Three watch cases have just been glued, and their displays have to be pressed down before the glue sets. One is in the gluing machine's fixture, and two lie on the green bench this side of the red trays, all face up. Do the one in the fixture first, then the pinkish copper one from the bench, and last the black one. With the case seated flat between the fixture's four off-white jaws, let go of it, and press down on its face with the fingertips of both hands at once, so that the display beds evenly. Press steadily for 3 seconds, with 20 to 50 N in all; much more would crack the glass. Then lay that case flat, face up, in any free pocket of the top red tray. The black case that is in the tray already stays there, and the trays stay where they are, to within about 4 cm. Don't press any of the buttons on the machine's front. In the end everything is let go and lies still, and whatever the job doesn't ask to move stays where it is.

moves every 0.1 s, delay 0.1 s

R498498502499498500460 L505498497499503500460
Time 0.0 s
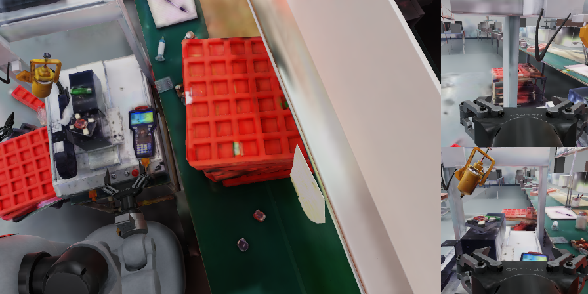C573 R413747311472526592596502529102e458696161 L303745357504525597600498496102e300741194

R495497505498495499460 L509497494497505500460
R490490512496489498460e533507520 L518491487495510501460e463490497
R486486517493485497460e543513531 L528487481493516501460e450485499
R483480521493482495460 L534484477491520503460
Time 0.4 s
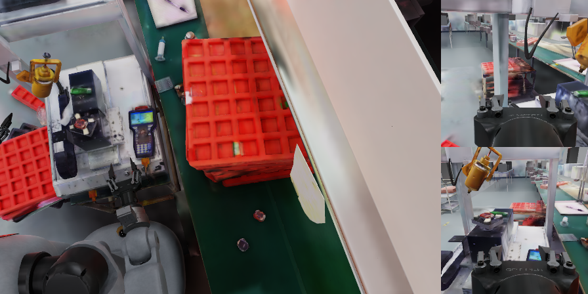C573 R410747313463533587592504538056e465698166 L309744353515531594599497485055e292739194

R481479523494480494460 L537483476491520503460
R481480525495480493465 L537481479492520504466
R482483525495480493478 L540485479491522505479e391430538
R482487525495480492493e553504590 L538492482491522509493e408424552
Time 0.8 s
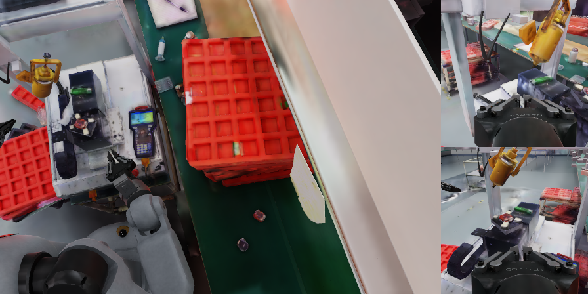C573 R400740322441547566576504565000e486705193 L326737342543546578589496454000e263723204

R484490527495480491500e552488598 L539495486492521508500
R482495526495480490500 L540498490493521508500
R483497527495480490500 L540501493493521509500e470438572
R483500526496480490500e520465593 L539503498493521510500e483440576
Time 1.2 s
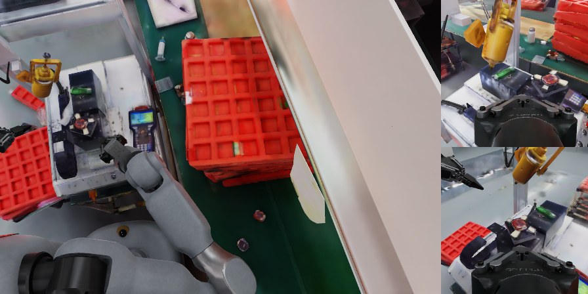C573 R391738330431559542554503584000e501702229 L344735337558559557571498430000e240698229

R485502527497481490500e510460588 L539506501494521510500e497444578
R488503523498485491500 L534507504495518510500e506453569
R489502521499487492500 L528507505496515509500e512462559
R493501516499491494500e494484539 L517505505498510506500
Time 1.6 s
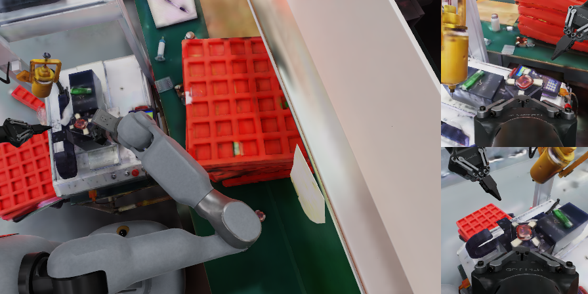C573 R386739338431569523533501594000e504692257 L359736337562569536550500414000e239681253

R495501510500495497500e496489524 L508504504499505503500
R498501505 L503503502
Le501492504
Le500493502
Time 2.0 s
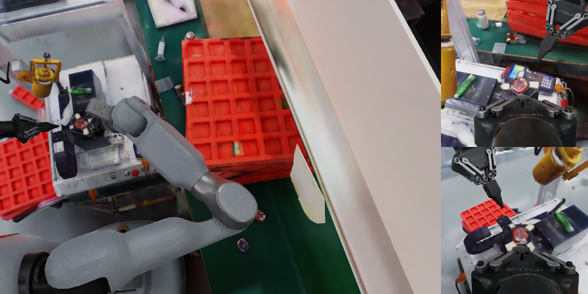C573 R385739341432571520529500596000e502688265 L361737338562571533546500411000e241676261

hold
hold
hold
R497502501 L502503502
R495504502 L504505504
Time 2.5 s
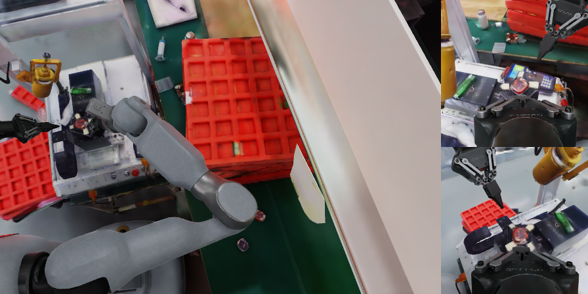C573 R384739341432571520529500596000e502689266 L361737339562571533547501412000e242675262

R489508504 L511510506
R484512506e492502516 L515514509e511491521
R480514505e491501519 L518516510e513488524
R482514506 L516516513
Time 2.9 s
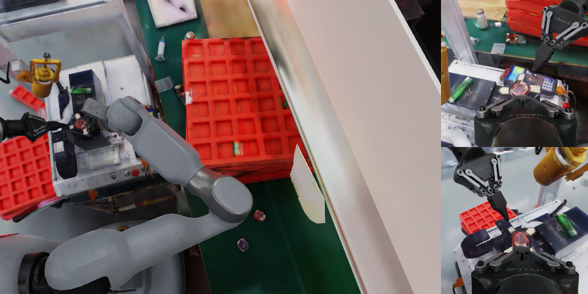C573 R378743343432571521529500596000e499691270 L367742342562571533547500411000e245675267

R486512504 L512515509
R491510503499501499500 L508513506
R497508502e499492507 L503510503e505487510
R498505500e502488506 L502506500e503482509
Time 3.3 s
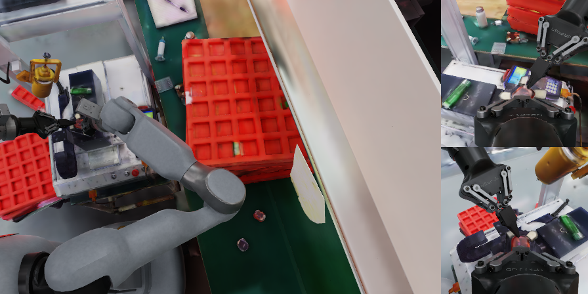C573 R374747344433571520529501596000e496692274 L371746345562571533547500412000e248675272

R503503501 L498502501
R502501501
R501500501
hold
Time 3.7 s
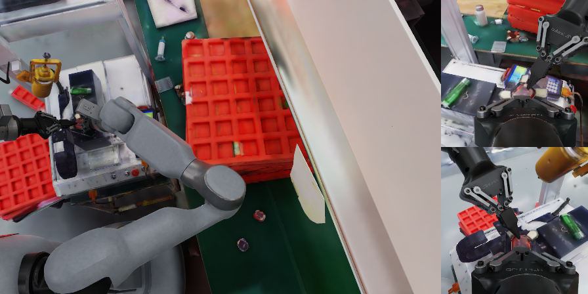C573 R374748344433571520530501595000e497690275 L370748345562571533547501412000e249671274

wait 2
R499501500 L502501500
R498504500 L502505500
R499505500 L500506500
R501506500e501496501 L497508499e501495502
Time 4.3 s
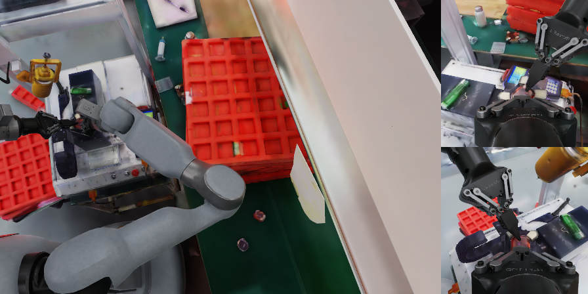C573 R374749344433571520530501595000e496690275 L371748345562571533546500411000e249670275

R502505500e502495500 L497507499e500495501
R503506500 L496508498
R504507500 L496509498
R505508499 L495510498
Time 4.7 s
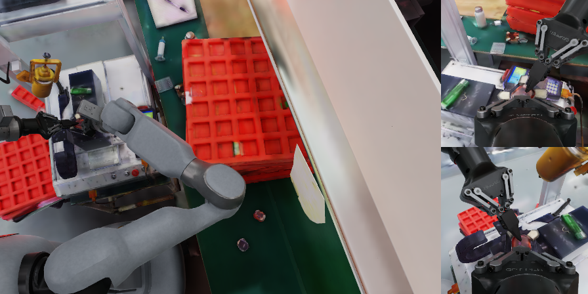C573 R373749344432571520529501596000e497689276 L371748345563570533546501411000e249669275

R505509499 L495510498
R506511499 L495511498
R506511499 L494511498
R506512499 L494512497
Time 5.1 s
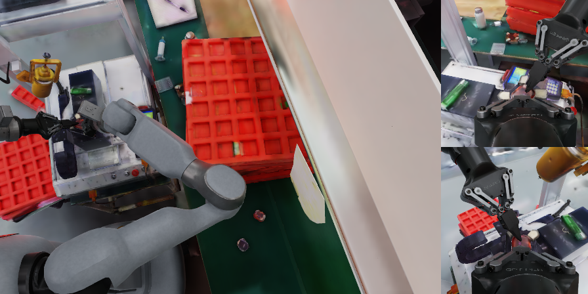C573 R373749344431570521529500596000e497689275 L371748345563570533546501411000e249670275

R506512499 L494512497
R507513499 L494512497
R507513499 L494512497
R507513499 L494513497
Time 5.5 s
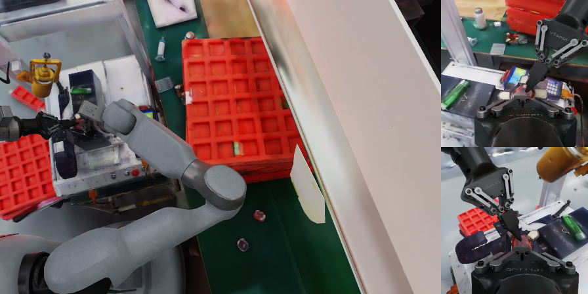C573 R373749344431569521529500596000e497689275 L371748345564570534546501411000e249669275

R507513499 L494513497
R507514499 L494513497
R507514499 L494513497
R507514499 L494512497
R507514499 L494512497
R507514499 L494512497
R507514499 L494512497
R507514499 L494512497
R507514499 L494512497
R507514499 L494512497
R507514499 L494512497
R507513499 L494512497
R507513499 L494512497
R507513499 L494512497
R507513499 L494512497
R507513499 L494512497
R507513499 L494512497
R507513499 L494512497
R507513499 L494512497
R507512499 L494512497
R507512499 L494512497
R506512499 L494511497
R506512499 L494512497
R506512499 L494512497
R506512499 L494511497
R506512499 L494511497
R506501499 L494504498
R506491499 L494497497
R502492500499501499540 L486483492
R495493504501500501540 L480469488e484474482
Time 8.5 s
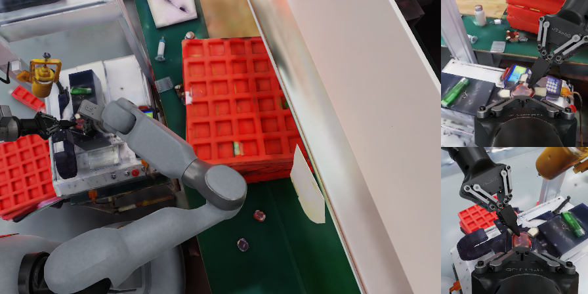C573 R375748344433571520530501595007e497687276 L368747343562572532547500412000e247667272

R491499504501500500540e497492511 L475469486e481473475
R489500506501500500523e495490514 L473480482
R494500503500499499510 L479491485
R498501501 L488493490
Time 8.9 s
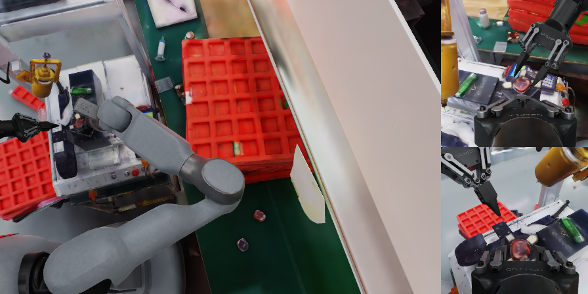C573 R372747345433571520530501595047e496686278 L359737339562571533547500412000e241660264

L495497494
Re501495501 L497500498e500492499
Re501495501 Le501493502
hold
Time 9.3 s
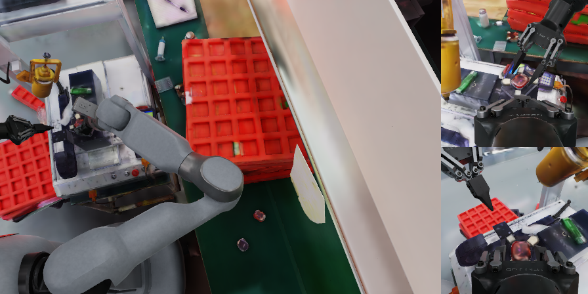C573 R371748345433571520529501596048e496685279 L357736337562571533546500411000e239658261

hold
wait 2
R501501501
R501503500
R501506500
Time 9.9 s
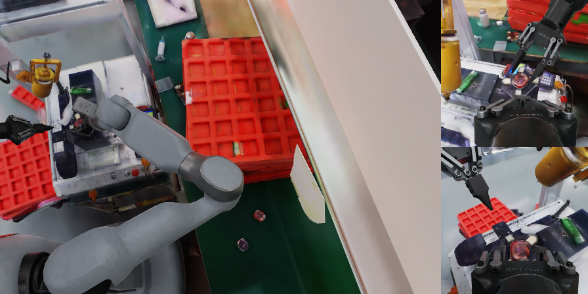C573 R372748345433571520529501596048e496684280 L357736337562571533547500412000e240658261

R501509500e501492502
R501509499e501490503
R501505500
hold
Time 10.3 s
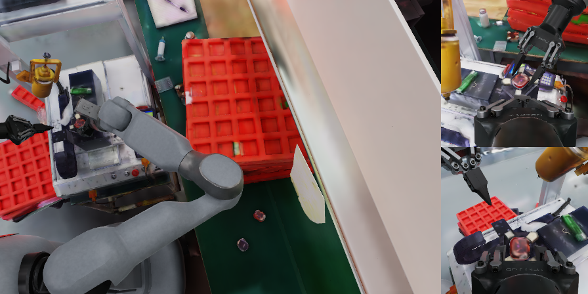C573 R372751345433571520529501596048e496682280 L357736337562571533547500412000e240658261

hold
R499500499500500501460
R499500499500500501460
R500501499500500500461
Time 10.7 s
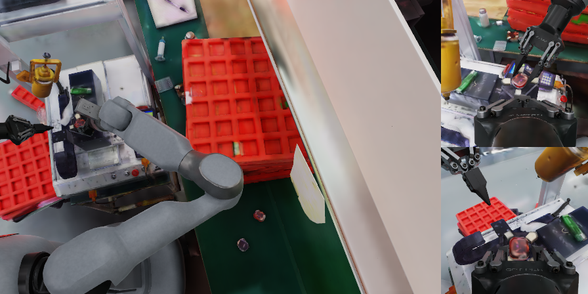C573 R372750346432571520530501596034e496682280 L357736337562571533547500412000e240658261

R500501499500500500466
R500501499500500500466
R500501499500500500466
R500496499
R500492499
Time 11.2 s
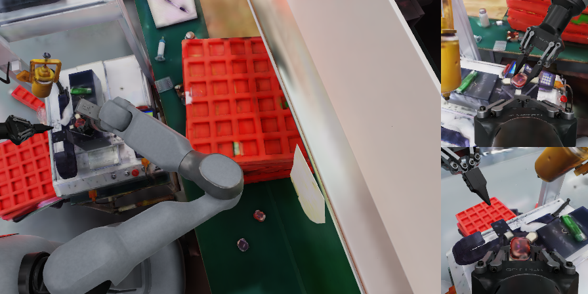C573 R372750345433571520530501595034e497681280 L357736337562571533547500412000e240658261

R502481500e504485501
R503470501e506480499
R519468501502504501490
R533470497502507502490
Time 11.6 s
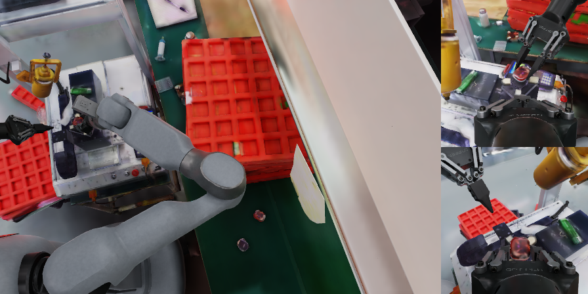C573 R374743345433571521531501595034e499677278 L357736337562571533547500412000e240658261

R551472495502509503490
R559471493503510504490
R566474493502512504490
R564474491502512504490
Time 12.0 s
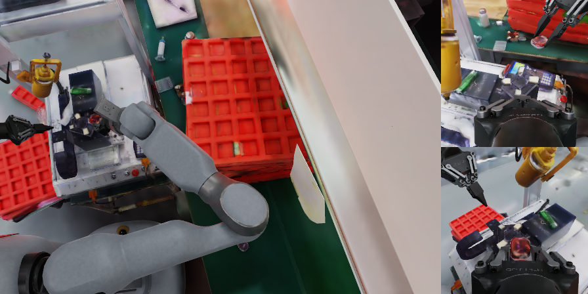C573 R398732342433567532545502589034e509666254 L357736337562571533547500412000e240658261

R565474492503512503490
R565474492503512503490
R566476493503514503490
R567478493502516502490
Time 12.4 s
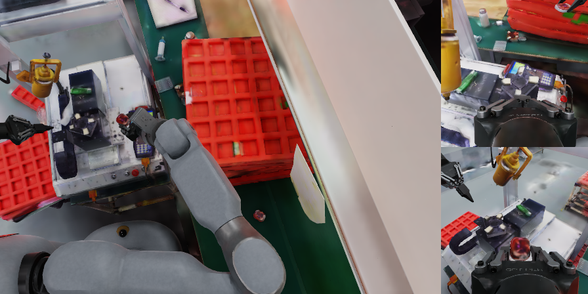C573 R420723339436563544558501582034e512655230 L357736337562571533547500412000e240658261

R568483491501519500490e485463442
R569486491500523499490e481461446
R568493489498526497490
R566496490497528497490
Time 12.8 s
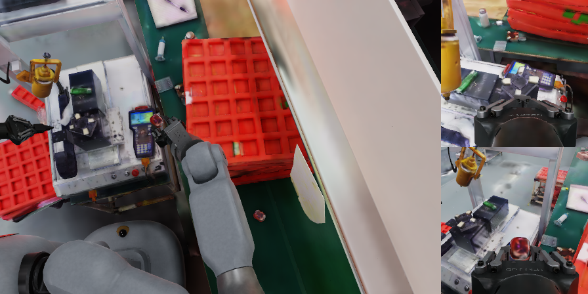C573 R452717335456563564583501556034e506641206 L357736337562571533547500412000e240658261

R558501489495528497490
R553503490495528497490
R539503492496522498490e489482490
R530503494496518499490e493481498
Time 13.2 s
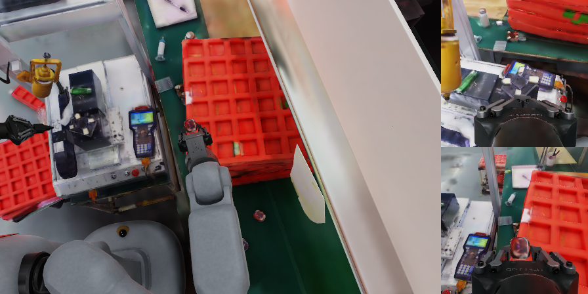C573 R474718332484569571598501520034e500635195 L357736337562571533547500412000e240658261

R520502497497512499490
R511500498499507499490
R505499500
Re499495502
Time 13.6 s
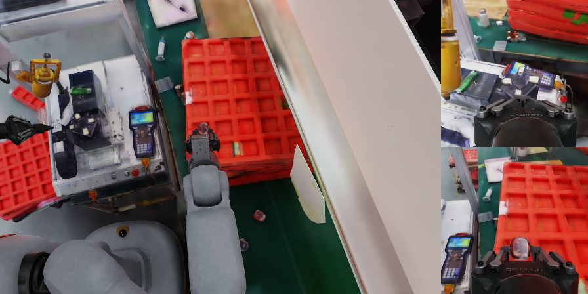C573 R480719330494571570600500508034e499631195 L357736337562571533547500412000e240658261

Re499495502
R500498501
R500497502
R499497502
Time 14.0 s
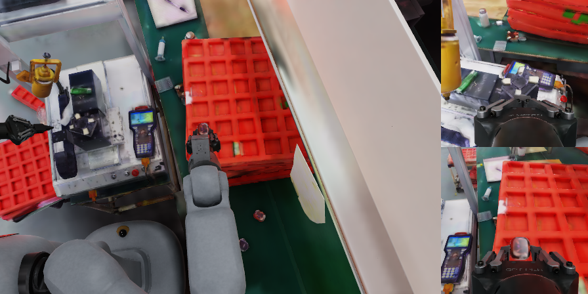C573 R481720330494571570600500508034e498630195 L357736337562571533547500412000e240658261

R500497502
hold
hold
hold
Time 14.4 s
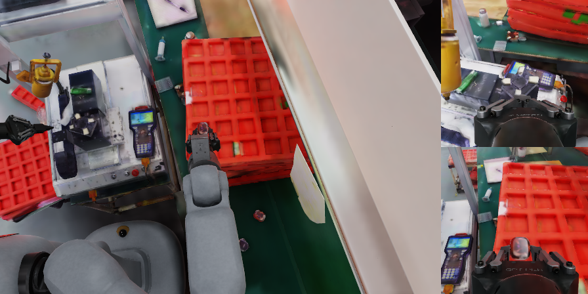C573 R481719331494571570600500508034e499630196 L357736337562571533547500412000e240658261

hold
R499502503
R499505506
R498510506
R499514504499501501490
R500516500e504496512
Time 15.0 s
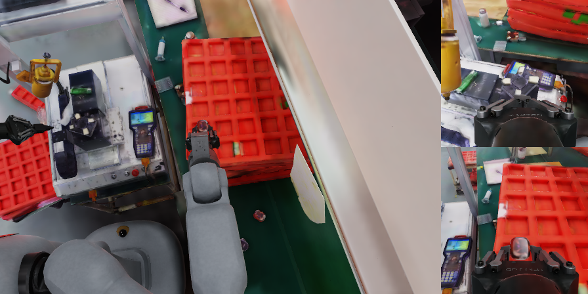C573 R480721333494570571600500507034e500631198 L357736337562571533547500412000e240658261

R500516499e503495510
R500514498
R500512498
R501508498
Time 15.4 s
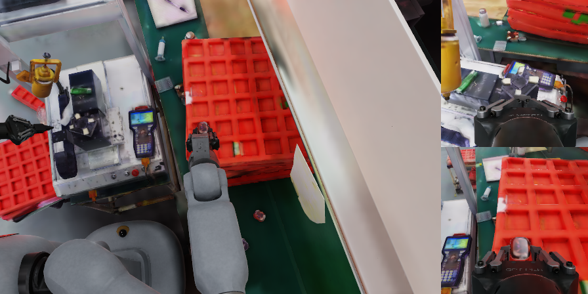C573 R480725333494571571600501507034e501631201 L357736337562571533547500412000e240658261

R501507498
R500504499
R500504499
R500503498
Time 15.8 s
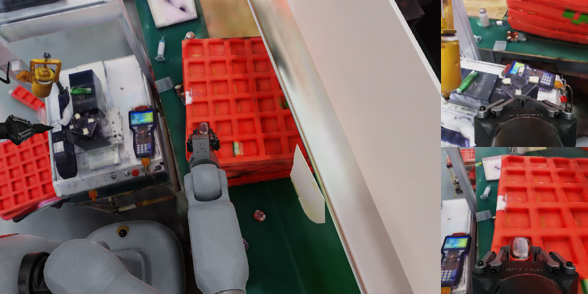C573 R480727333494570571600501507034e502631202 L357736337562571533547500412000e240658261

R500503498
R500503498
R500503498
R500503498
R500503498
R500503498499500499514
R500502498499500499505
R500498498
R500492500
R500480501501500500505
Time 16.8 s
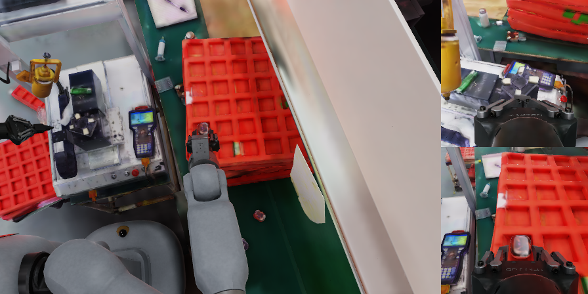C573 R480727332495572569600501507039e501630201 L357736337562571533547500412000e240658261

R500469502501500500505
R506470489498496500519
R512475477496492499517e476470481
R527486459492489497512e468457483
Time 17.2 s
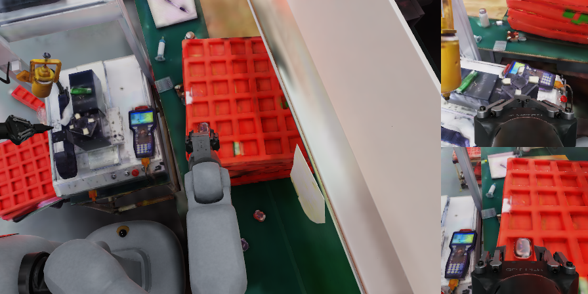C573 R481718327489574566599502513056e495625195 L357736337562571533547500412000e240658261

R533497445488486495500
R538501439486486494500
R536501438486486495500e474466501
R536503439487485494500e478469507
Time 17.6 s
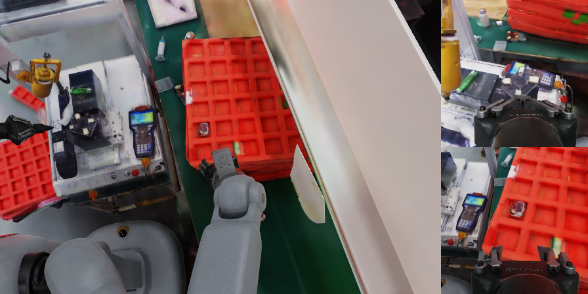C573 R492718302480586547593502536059e485611192 L357736337562571533547500412000e240658261

R538506438487484492500
R538518445487484492500
R539528451487484491500
R536543465488484491500
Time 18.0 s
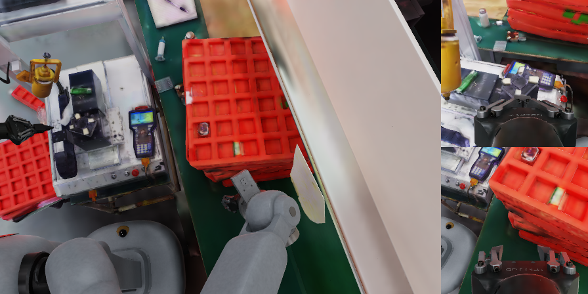C573 R507725278483595524582500558059e483605198 L357736337562571533547500412000e240658261

R535552476489484491500
R530559487491485493500
R530561492492487493500e533520544
R527562494493488492500e531524544
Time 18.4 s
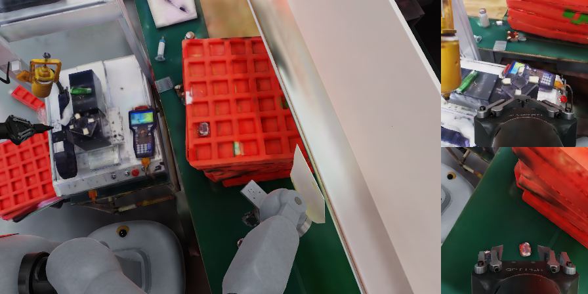C573 R520745271491599510569499573059e492609209 L357736337562571533547500412000e240658261

R526562492493488492500
R517556495495492495500
R511549498497496497500
R505539500
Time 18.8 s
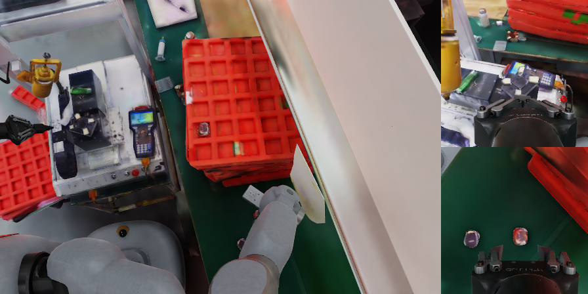C573 R530771268500600500558500582059e503621223 L357736337562571533547500412000e240658261

R502532501
R501521501
R501513501e503507509
R501505502e501502507
